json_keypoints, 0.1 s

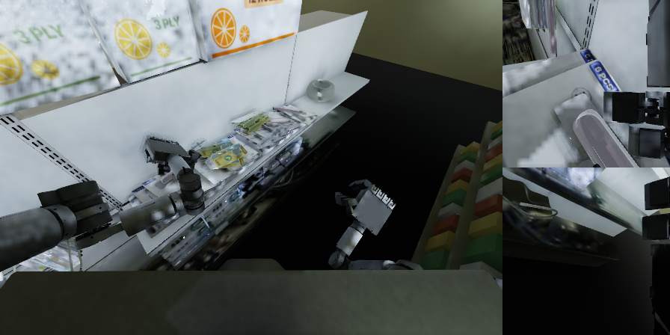R 434 -433 13, 65 14 -74, -14 99 6, 64, tips -106 -38 151, -135 -104 151, -115 -126 153, -52 -80 41, -35 -101 42. L 480 348 110, -41 37 -83, 36 91 22, 23, tips -109 59 139, -115 94 136, -78 95 135, -47 84 41, -28 103 42. Base. Camera 36 -1 688, 64 0 -77, 0 -100 0
{"right": {"points": [355.4, -449.8, 102.4, 439.6, -474.9, 10.5, 428.1, -391.7, 15.8], "thumb": [-106.0, -37.7, 151.4], "index": [-134.9, -104.1, 151.3], "middle": [-114.7, -125.9, 152.5], "ring": [-51.6, -80.1, 41.2], "little": [-34.8, -101.2, 41.5]}, "left": {"points": [529.2, 303.9, 209.9, 487.5, 367.3, 114.5, 472.2, 328.5, 105.0], "thumb": [-108.9, 59.0, 139.4], "index": [-114.9, 94.5, 136.1], "middle": [-77.8, 95.3, 134.6], "ring": [-46.6, 83.5, 40.7], "little": [-28.1, 103.2, 41.5]}, "base": [0.0, 0.0, 0.000]}

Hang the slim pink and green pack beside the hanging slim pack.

{"right": {"points": [355.2, -449.9, 102.7, 439.2, -473.8, 10.8, 428.1, -393.0, 15.9], "index": [-134.0, -103.3, 151.2], "middle": [-114.2, -125.4, 152.5], "ring": [-51.8, -80.2, 40.4], "little": [-34.9, -101.3, 41.0]}, "left": {"points": [523.8, 299.9, 235.1, 479.8, 361.3, 140.0, 466.3, 326.9, 131.6], "thumb": [-108.9, 58.7, 139.7], "index": [-114.9, 94.5, 136.4], "ring": [-46.8, 83.7, 40.2], "little": [-28.2, 103.2, 41.2]}}
